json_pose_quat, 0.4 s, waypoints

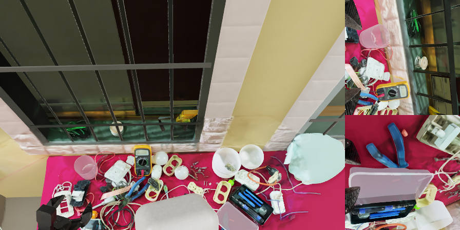R 136 -273 29, 77 -15 -62, 49 -48 72, 36. L 277 329 234, 80 -23 -56, -28 -96 0, 92. Camera 7 0 1334, 47 -1 -88, -2 -100 -1
{"right": {"position": [0.136, -0.273, 0.029], "rotation": [0.273, 0.793, 0.428, 0.337], "gripper": 0.036}, "left": {"position": [0.277, 0.329, 0.234], "rotation": [0.067, 0.873, -0.126, 0.466], "gripper": 0.092}}

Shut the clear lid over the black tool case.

{"right": {"position": [0.137, -0.273, 0.045], "rotation": [0.275, 0.792, 0.429, 0.336], "gripper": 0.037}}
